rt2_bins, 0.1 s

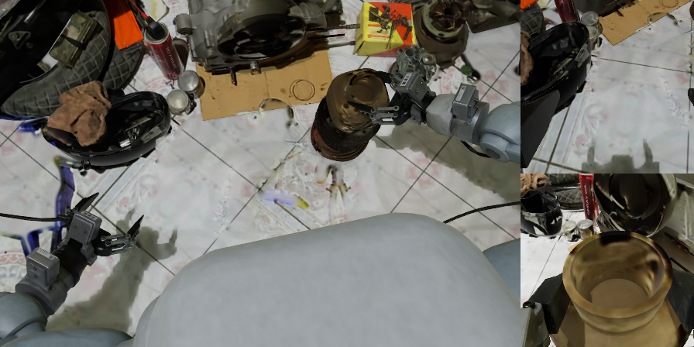R 389 -242 298, 58 65 -48, 75 -66 1, 69. L 254 276 283, 61 -46 -64, -60 -80 0, 101. Camera 107 22 1186, 17 -3 -99, -20 -98 0

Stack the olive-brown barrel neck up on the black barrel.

0 127 128 126 128 128 128 183 128 128 128 128 128 128 1
